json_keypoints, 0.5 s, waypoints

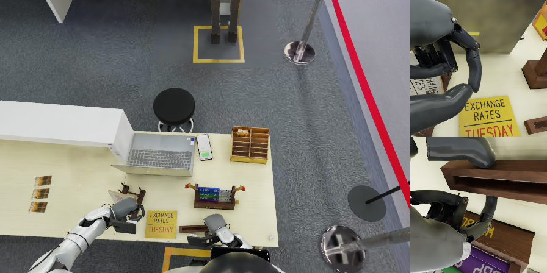R 294 49 25, 2 22 -97, 99 10 4, 28, tips 68 94 117, 67 124 144, 46 91 76, 21 106 83, 1 113 79. L 293 324 207, -20 -59 -78, -91 41 -7, 0, tips 58 -117 75, 55 -127 120, 32 -104 59, 13 -114 66, -8 -116 61. Camera 71 36 1385, 47 3 -88, 6 -100 0
{"right": {"points": [291.7, 21.9, 141.9, 270.2, 46.2, 23.8, 318.3, 51.0, 26.0], "thumb": [67.6, 94.2, 117.1], "index": [66.8, 123.6, 143.6], "middle": [45.8, 90.6, 75.6], "ring": [20.7, 105.8, 83.2], "little": [1.1, 113.3, 78.8]}, "left": {"points": [317.5, 394.7, 301.4, 284.1, 328.3, 206.7, 302.3, 320.1, 208.2], "thumb": [58.0, -116.9, 75.2], "index": [54.8, -127.1, 119.9], "middle": [31.9, -103.6, 59.1], "ring": [12.9, -113.7, 66.1], "little": [-8.3, -115.6, 61.1]}}

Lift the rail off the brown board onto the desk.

{"right": {"points": [291.8, 22.0, 136.5, 284.3, 47.8, 19.1, 304.2, 49.8, 20.0], "thumb": [67.8, 93.7, 117.8], "index": [66.7, 123.3, 143.5]}, "left": {"points": [317.6, 394.5, 301.5, 284.1, 328.1, 206.8, 302.3, 319.9, 208.2], "thumb": [58.0, -116.9, 75.9], "index": [54.7, -126.5, 119.6]}}
